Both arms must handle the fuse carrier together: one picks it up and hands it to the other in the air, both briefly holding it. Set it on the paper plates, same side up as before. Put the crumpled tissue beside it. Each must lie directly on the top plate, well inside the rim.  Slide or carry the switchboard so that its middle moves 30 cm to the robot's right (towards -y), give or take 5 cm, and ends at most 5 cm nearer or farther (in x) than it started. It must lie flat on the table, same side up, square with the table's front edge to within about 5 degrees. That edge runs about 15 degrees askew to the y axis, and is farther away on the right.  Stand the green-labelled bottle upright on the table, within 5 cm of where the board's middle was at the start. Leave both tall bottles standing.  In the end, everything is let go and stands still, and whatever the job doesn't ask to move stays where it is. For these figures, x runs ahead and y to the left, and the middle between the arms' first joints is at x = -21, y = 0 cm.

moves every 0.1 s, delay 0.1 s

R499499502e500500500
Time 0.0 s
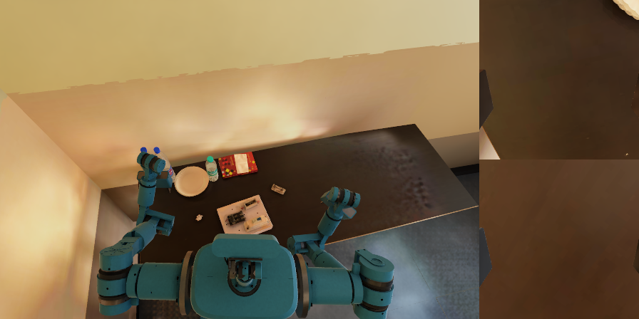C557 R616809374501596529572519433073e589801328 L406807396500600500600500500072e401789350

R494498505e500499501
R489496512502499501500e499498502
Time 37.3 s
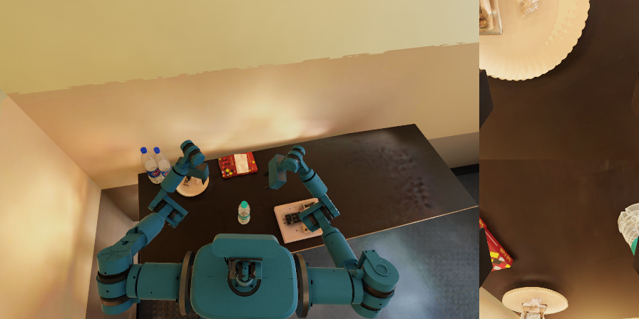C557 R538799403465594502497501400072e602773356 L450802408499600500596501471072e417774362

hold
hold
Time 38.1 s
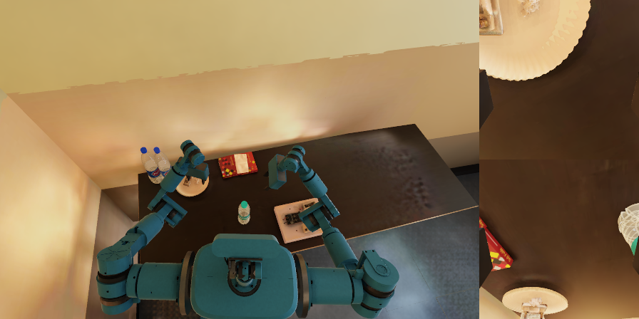C557 R538799403465594502497501400072e602773356 L450802408499600500596501471072e416774363

hold
hold
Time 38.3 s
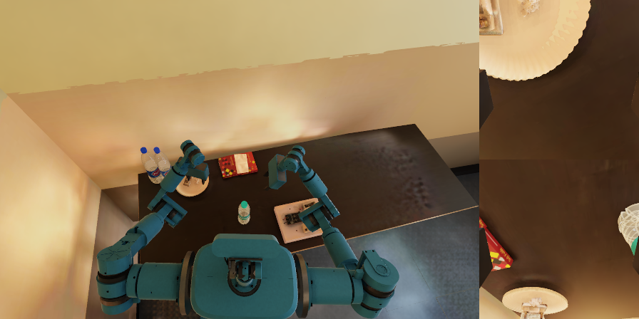C557 R538799403465594502497501400072e602773356 L450802408499600500596501471072e416774363

hold
hold
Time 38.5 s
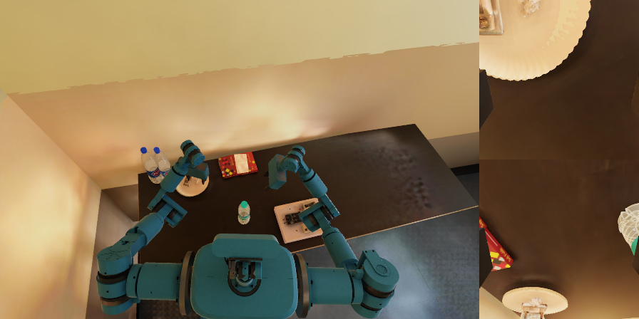C557 R538799403465594502497501400072e602773356 L450802408499600500596501471072e416774363

done
